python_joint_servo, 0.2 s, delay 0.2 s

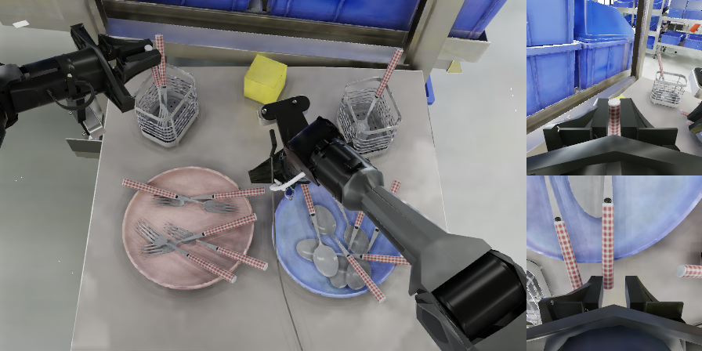R joints 34 113 -89 -12 51 23, 407 -70 61, 36 2 -93, -28 96 -8, 23. L joints 5 112 -90 -83 58 -80, 509 158 215, 54 -81 -24, -83 -56 5, 11. Camera -2 8 860, 44 -3 -90, 1 -100 3
right.servo_j([0.594, 1.981, -1.560, -0.213, 0.897, 0.404])
right.gripper.move(0.023)
left.servo_j([0.083, 1.950, -1.572, -1.454, 1.015, -1.392])
left.gripper.move(0.011)

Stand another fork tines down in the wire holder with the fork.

right.servo_j([0.593, 2.004, -1.541, -0.234, 0.859, 0.424])
right.gripper.move(0.022)
left.servo_j([0.092, 1.959, -1.483, -1.522, 1.044, -1.246])
left.gripper.move(0.000)
